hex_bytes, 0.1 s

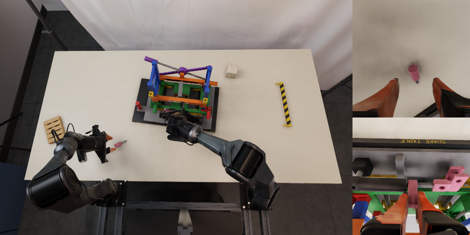R -6 876 318, 7 87 48, -99 0 15, 13. L -319 925 201, 33 93 17, -34 -5 94, 43. Camera 980, -3 94 33, 100 3 0

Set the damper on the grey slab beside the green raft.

8037F68058077FE7FDFFF8008008008008008008F2
